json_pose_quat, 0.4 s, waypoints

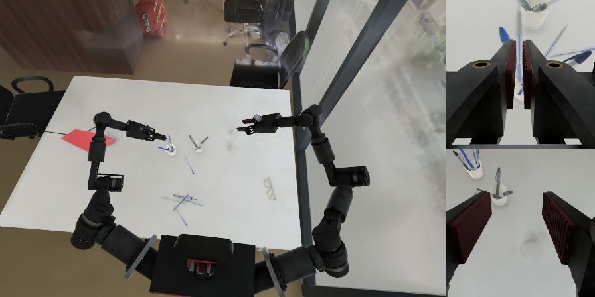R 609 -88 362, 31 68 -67, 91 -43 -1, 47. L 614 370 149, 19 -74 -64, -94 -34 11, 6. Camera -91 -42 1367, 48 3 -88, 10 -99 2
{"right": {"position": [0.609, -0.088, 0.362], "rotation": [0.223, -0.772, -0.488, -0.341], "gripper": 0.047}, "left": {"position": [0.614, 0.370, 0.149], "rotation": [0.280, 0.754, -0.503, 0.315], "gripper": 0.006}}

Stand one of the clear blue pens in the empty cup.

{"right": {"position": [0.611, -0.090, 0.363], "rotation": [0.229, -0.771, -0.487, -0.340], "gripper": 0.049}, "left": {"position": [0.614, 0.370, 0.127], "rotation": [0.277, 0.756, -0.505, 0.310], "gripper": 0.000}}
